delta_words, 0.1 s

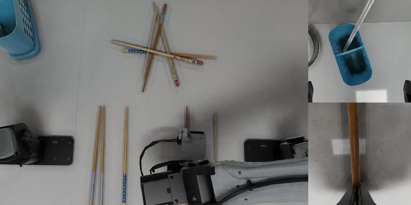R 75 698 -51, 1 100 0, 100 -1 -2, 5. L -341 417 286, 3 89 45, 100 -1 -4, 98. Camera 712, -1 98 18, 100 1 0

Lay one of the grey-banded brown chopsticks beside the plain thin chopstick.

R up 2 tipaway 0 close 4 L right 0
